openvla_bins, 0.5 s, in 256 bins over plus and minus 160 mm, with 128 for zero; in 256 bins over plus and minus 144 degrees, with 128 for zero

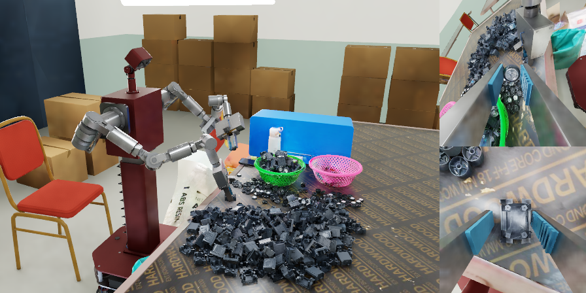R 48 230 1835, 37 87 32, 0 35 -94, 52. L 65 0 1916, 12 82 -55, -83 39 40, 23. Camera 863, 0 -94 -34

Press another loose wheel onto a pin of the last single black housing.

127 129 131 128 128 129 0 128 128 128 128 128 128 0
